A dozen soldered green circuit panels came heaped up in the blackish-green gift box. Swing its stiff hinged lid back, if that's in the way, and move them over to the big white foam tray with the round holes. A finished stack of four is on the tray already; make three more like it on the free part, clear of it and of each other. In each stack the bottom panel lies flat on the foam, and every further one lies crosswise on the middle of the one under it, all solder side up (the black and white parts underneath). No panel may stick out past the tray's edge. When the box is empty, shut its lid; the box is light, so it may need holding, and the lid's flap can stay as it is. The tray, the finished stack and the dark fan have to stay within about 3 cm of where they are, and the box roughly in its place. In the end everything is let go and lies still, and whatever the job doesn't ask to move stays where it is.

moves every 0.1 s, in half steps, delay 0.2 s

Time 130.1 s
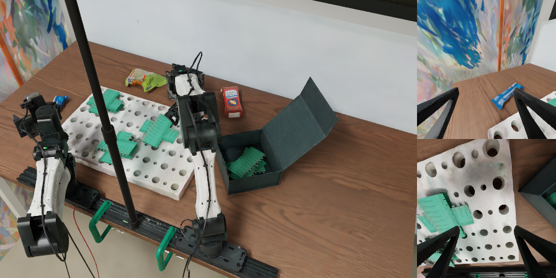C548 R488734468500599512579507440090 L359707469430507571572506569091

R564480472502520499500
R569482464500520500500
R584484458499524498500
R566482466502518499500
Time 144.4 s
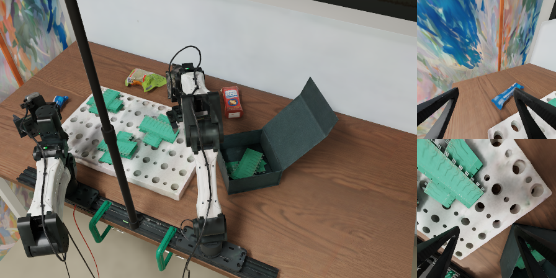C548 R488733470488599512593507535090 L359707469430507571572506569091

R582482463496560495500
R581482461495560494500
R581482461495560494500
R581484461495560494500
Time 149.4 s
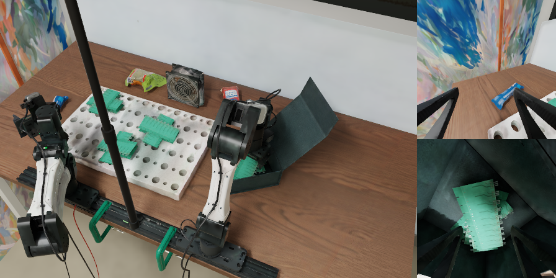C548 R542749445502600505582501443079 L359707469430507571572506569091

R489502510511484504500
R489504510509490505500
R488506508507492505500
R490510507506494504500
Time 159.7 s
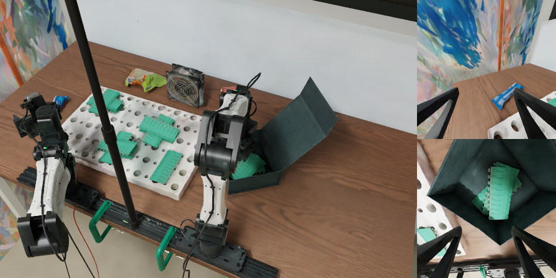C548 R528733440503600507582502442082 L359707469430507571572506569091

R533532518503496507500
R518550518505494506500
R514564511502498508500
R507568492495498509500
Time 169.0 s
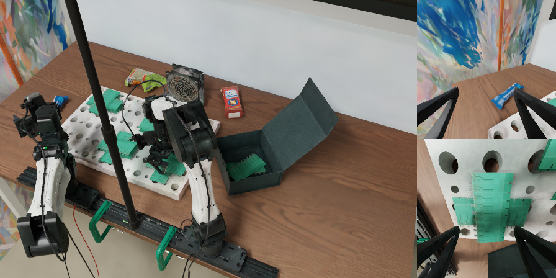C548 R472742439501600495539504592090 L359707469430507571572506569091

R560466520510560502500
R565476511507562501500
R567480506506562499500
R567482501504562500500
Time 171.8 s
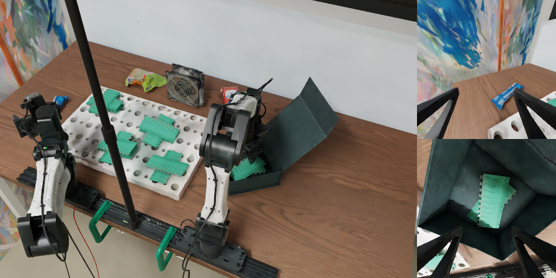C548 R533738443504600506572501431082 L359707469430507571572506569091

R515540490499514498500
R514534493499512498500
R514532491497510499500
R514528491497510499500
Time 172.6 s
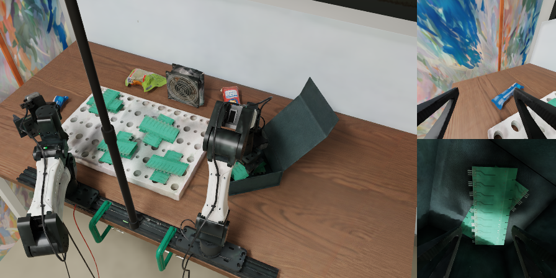C548 R534752443503600504566501425082 L359707469430507571572506569091

R512518492497508499500
R512512492499508498500
R513506494499508498500
R513504496499508498500
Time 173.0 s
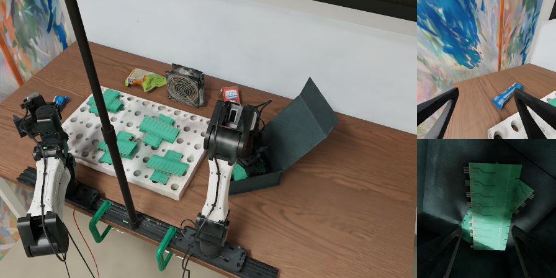C548 R534755442503600504566501425082 L359707469430507571572506569091

R513502496499508498500
R513502496499508498500
R512502497499506498500
R508502498
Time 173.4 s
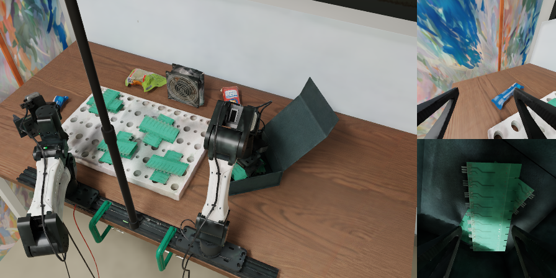C548 R534755442503600504565501424082 L359707469430507571572506569091

R504500500
hold
hold
hold
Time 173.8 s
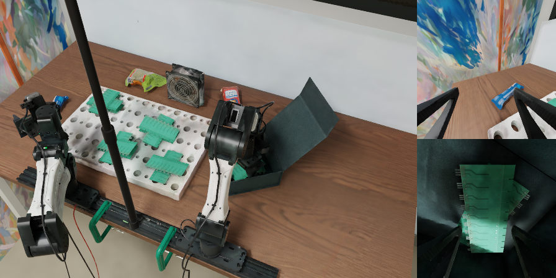C548 R535755442504600503563500423082 L359707469430507571572506569091

R501498502502500499466
R501498502502500499466
R501498502500500500485
R500500500500500500490
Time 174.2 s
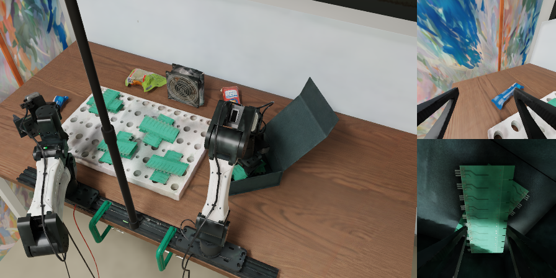C548 R535755442504600503563500422064 L359707469430507571572506569091

R500498500500500500490
R500498500500500500490
R500468500
R500436500
R500390509
R500352524513500496490
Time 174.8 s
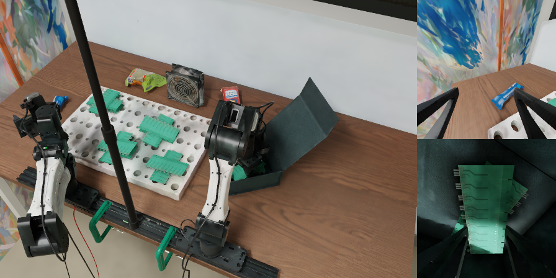C548 R535755440503600500563498422059 L359707469430507571572506569091

R465358528517494494490
R427386524514486493490
R402434514507480497490
R401464512505480497490
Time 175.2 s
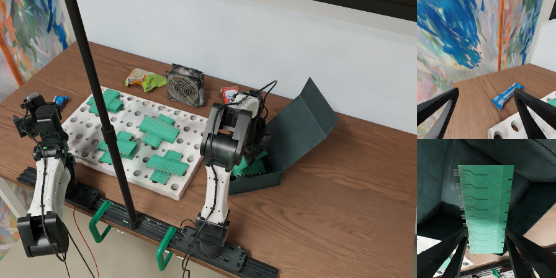C548 R532736440503600500564498423059 L359707469430507571572506569091

R410478506505484497490
R434482501505490497490
R433486494504488498490
R426492489501486497490
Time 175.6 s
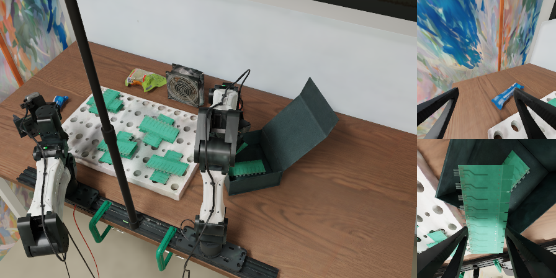C548 R517732442504600501572498431059 L359707469430507571572506569091

R409494486499482498490
R431492486500488500490
R434492487500488500490
R425494487500486500490
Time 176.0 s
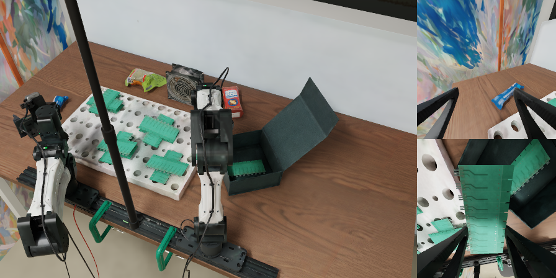C548 R505732442505600501578497438059 L359707469430507571572506569091

R410494488500482500490
R430496489500488500490
R432496493500488500490
R425498496497486499490
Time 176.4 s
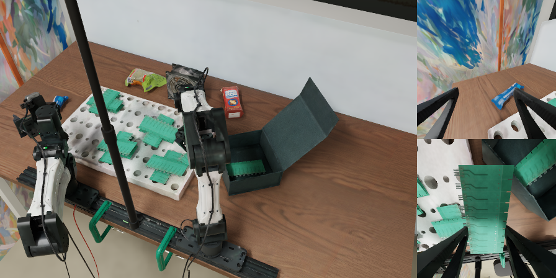C548 R493732440505600501583496445059 L359707469430507571572506569091

R408498498497482499490
R428496501500488500490
R431506500501488502490
R433514499501488502490
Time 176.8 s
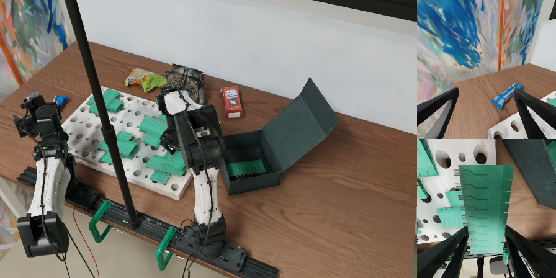C548 R482733439506600499588495452059 L359707469430507571572506569091

R428520499498486501490
R434518501501488502490
R452520505502492504490
R469520506
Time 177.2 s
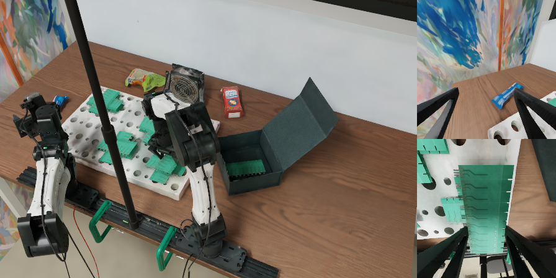C548 R473736437507600497591492458059 L359707469430507571572506569091

R479522503
R483522497
R487524491
R489526485
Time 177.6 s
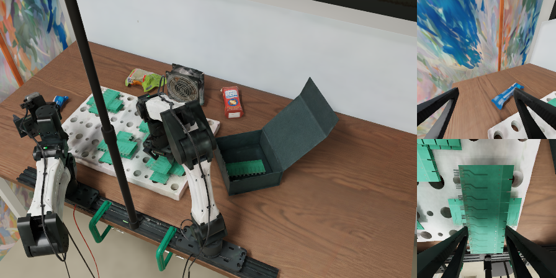C548 R469739439506600500591495459059 L359707469430507571572506569091

R489526485
R489524485
R489520485
R489516485
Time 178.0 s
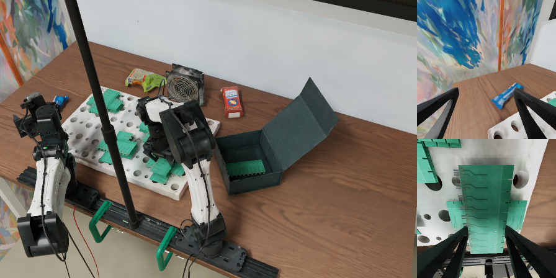C548 R469742440506600500591495459059 L359707469430507571572506569091

R489510487
R489508487
R489508487
R489508487
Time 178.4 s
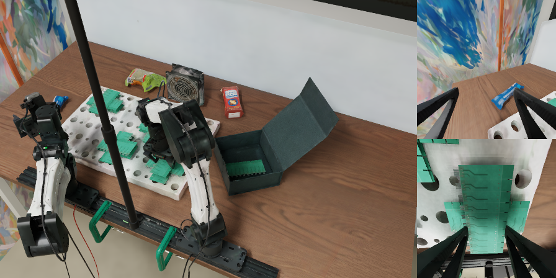C548 R469743439506600500591495459059 L359707469430507571572506569091

R490508489
R495504494
R496502495
hold
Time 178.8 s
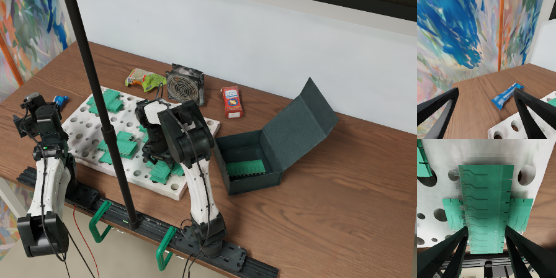C548 R468744438506600499592494461059 L359707469430507571572506569091

hold
hold
hold
hold
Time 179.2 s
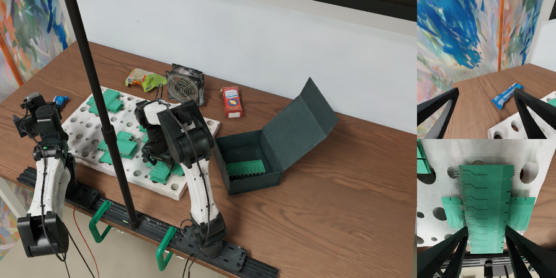C548 R468745438506600498592494461059 L359707469430507571572506569091

R501500502502500499533
R501500502502500499533
R500498500500500500519
R503498501
hold
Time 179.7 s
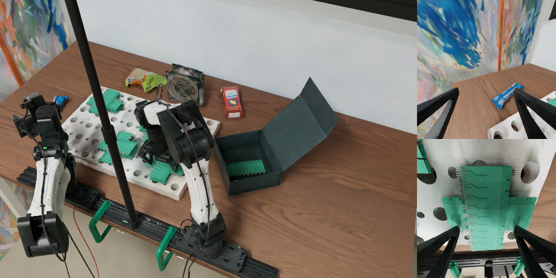C548 R467745438505600498592494461090 L359707469430507571572506569091

hold
R504462500
R507426501
R527418516507512501500
R544422532516524506500
R559438530514530502500
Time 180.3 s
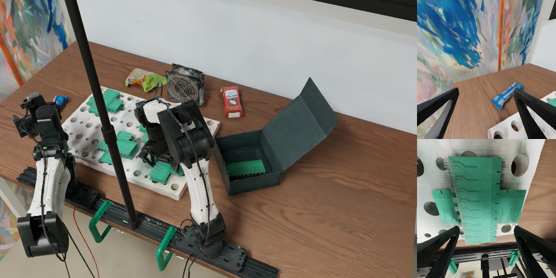C548 R469741435508599493591490461090 L359707469430507571572506569091

R571456528512534501500
R577468527513536498500
R579474522513534498500
R585478515509534496496
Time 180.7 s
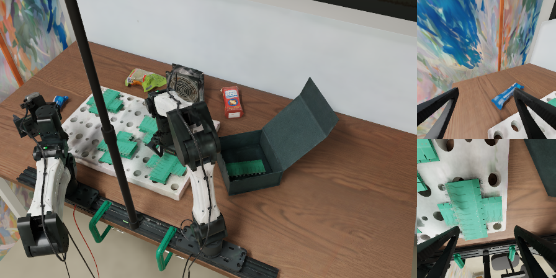C548 R476736437507600495586492450090 L359707469430507571572506569091

R592484511506536495500
R587484511508534494500
R589484510508534494500
R591482510508536494500
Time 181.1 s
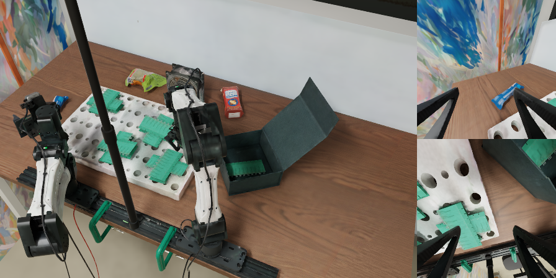C548 R490734440506600495573492432087 L359707469430507571572506569091

R589484510508534494500
R591484510510534493500
R592484511509536491500
R587484510509534491500
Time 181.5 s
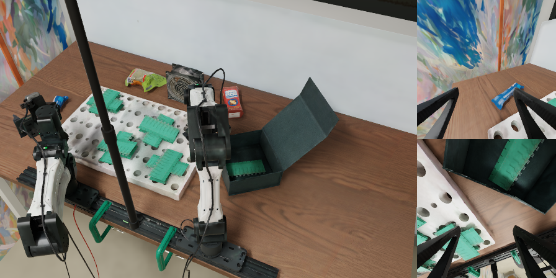C548 R503734442506600495559492420087 L359707469430507571572506569091

R590484512509534491494
R595484517509536491494
R589484519509534491500
R584506522509536491500
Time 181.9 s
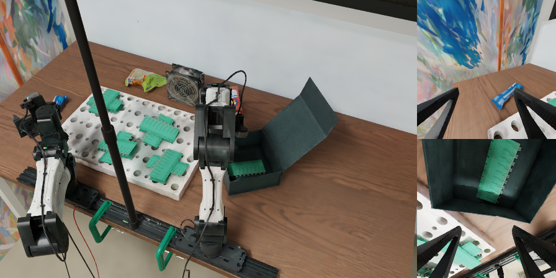C548 R516734442507600495543492410083 L359707469430507571572506569091

R581528521507538492500
R571534515505534493500
R550552503501524493500
R530562497499516494500
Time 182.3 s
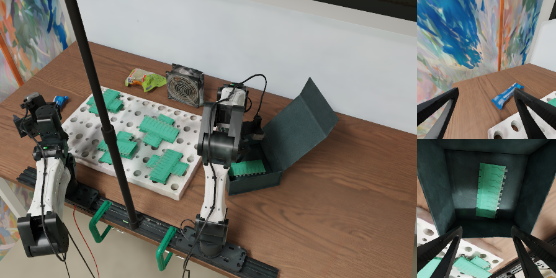C548 R528736445509600498526496403081 L359707469430507571572506569091

R519570489496510495500
R518562487494510496500
R519536489496508495500
R518528491496506497500
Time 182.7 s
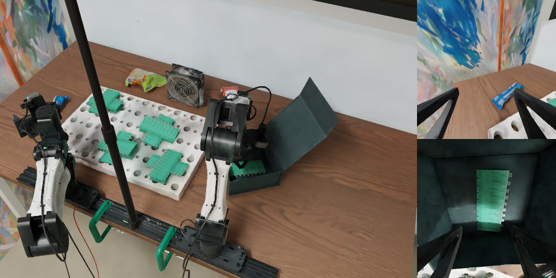C548 R531746446510600499519497402081 L359707469430507571572506569091

R517526494498504496500
R516530492498504496500
R515528489496504497500
R515524490496504495500
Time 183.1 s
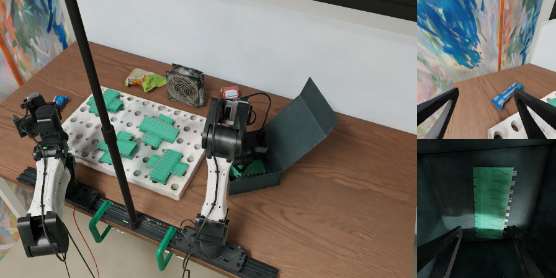C548 R531751446510600499518497402081 L359707469430507571572506569091

R514522493498504496500
R514522493498504496500
R514522491496504497500
R514516493496504497500
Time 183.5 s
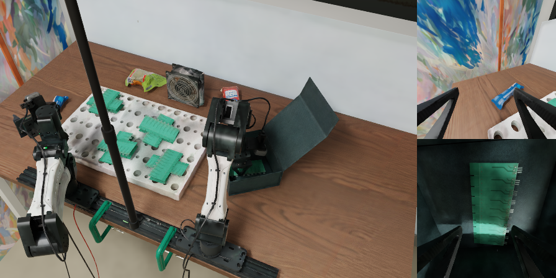C548 R531755446510600499517497402081 L359707469430507571572506569091

R514512493496504497500
R514506493
R515504495
R515504495
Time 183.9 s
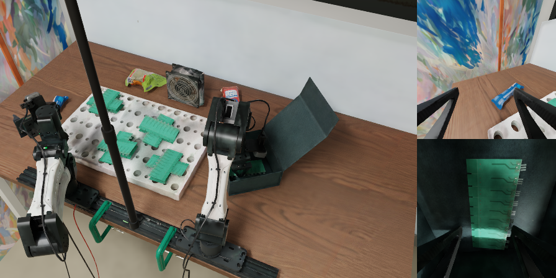C548 R531756446509600498517496402081 L359707469430507571572506569091

R515504495
R513504496
R509502496
R505500497
R505500497
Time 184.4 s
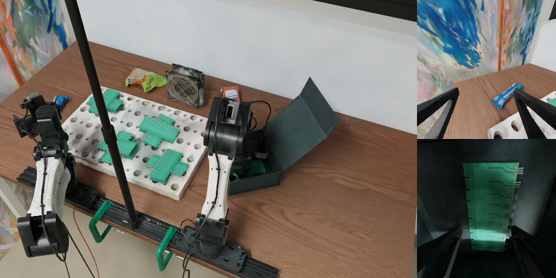C548 R532757445510599497516496401081 L359707469430507571572506569091

R505500497
R505500497
R505500497
R505502497499500498467
R504500498499500498467
R499500498499500498485
R496500500500498500490
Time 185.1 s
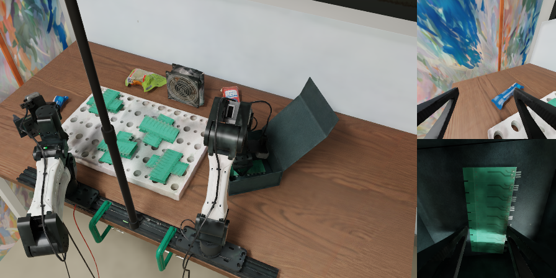C548 R533757445511599497515496401061 L359707469430507571572506569091

R496500500500498500490
R496500500500498500490
R496470500
R496440500
R498394505
R500354529513498498490
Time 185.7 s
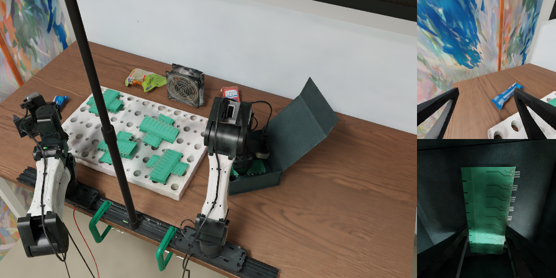C548 R533757443511599494515493401059 L359707469430507571572506569091

R488348544521492497490
R471366541521484499490
R459410526514470502490
R456438523512458506490
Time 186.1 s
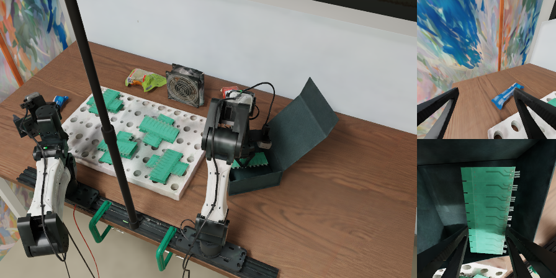C548 R533740442511599491516489402059 L359707469430507571572506569091

R456454519508448507490
R453458518509444509490
R450458520510440511490
R447460519509440514490
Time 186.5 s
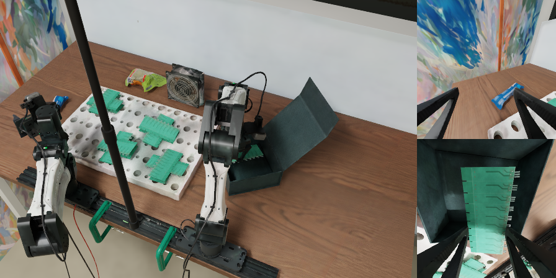C548 R528735442511599491533488406059 L359707469430507571572506569091

R443466516509440514490
R442468517510438515490
R443470514508438516490
R441472511508438516490
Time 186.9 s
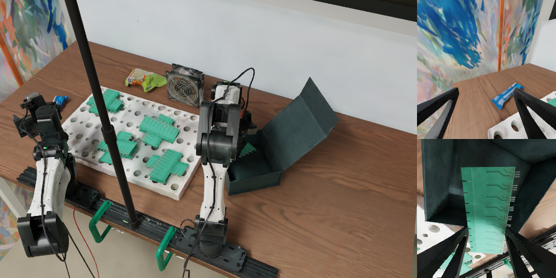C548 R522733442511599492557487419059 L359707469430507571572506569091

R441474506506438517490
R438476505506438517490
R438476501506438517490
R437478499506440517490
